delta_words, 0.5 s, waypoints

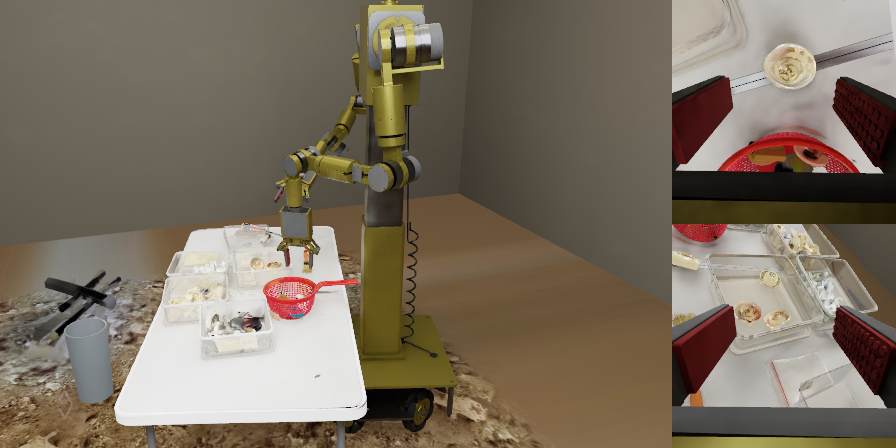R -185 674 2058, -43 55 -71, -90 -34 28, 67. L -117 775 1742, 3 99 16, 97 1 -22, 68. Base. Camera 884, 0 34 94, 100 0 0

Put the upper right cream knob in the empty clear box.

R right 0 tipaway 0 open 1 L right 9 down 89 away 14 cw 1 open 1 B500500500
